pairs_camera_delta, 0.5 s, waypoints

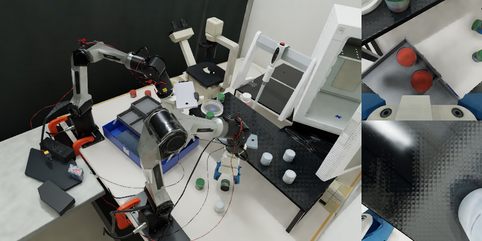R 172 216 973, 2 62 78, 97 17 -16, 58. L 5 37 1034, 39 68 62, 7 64 -76, 30. Camera 849, 7 -74 -67

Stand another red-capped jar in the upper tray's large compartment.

R: position x=+0 y=+0 z=+0 rotation rx=+0.0 ry=+0.0 rz=+0.0 grip=+1 | L: position x=+2 y=+8 z=+5 rotation rx=+0.7 ry=+0.2 rz=+0.4 grip=-30
